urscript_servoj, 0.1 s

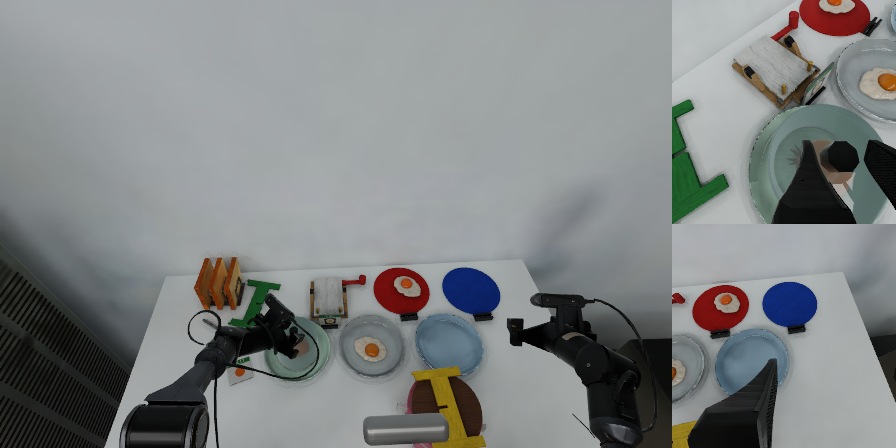R joints -26 52 -48 19 46 -27, 260 -364 264, 71 -9 -70, -12 -99 1, 98. L joints -3 91 -44 -74 32 105, 355 166 119, 48 -52 -71, -74 -68 -1, 45. Camera -101 59 959, 70 -2 -71, -5 -100 -2
servoj([-0.4513, 0.9045, -0.8364, 0.3296, 0.8113, -0.4662]) # right
rq_move(6) # right
servoj([-0.0530, 1.5849, -0.7674, -1.2930, 0.5577, 1.8263]) # left
rq_move(139) # left

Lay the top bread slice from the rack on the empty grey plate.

rq_move(3) # right
servoj([-0.0377, 1.5558, -0.7758, -1.2236, 0.5811, 1.7520]) # left
rq_move(138) # left
